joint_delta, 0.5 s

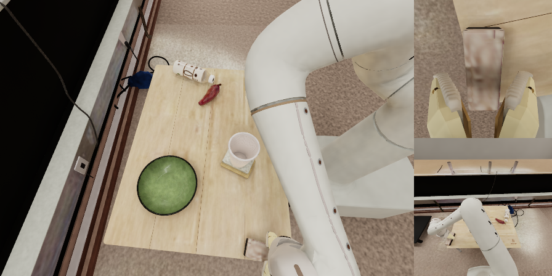R joints 38 49 58 89 -44 69 -60, 376 361 61, 1 -1 -100, -23 -97 0, 86. Camera 559 325 703, 3 -46 -89, -100 -6 0

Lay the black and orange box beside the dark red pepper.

R504518494501485488507504
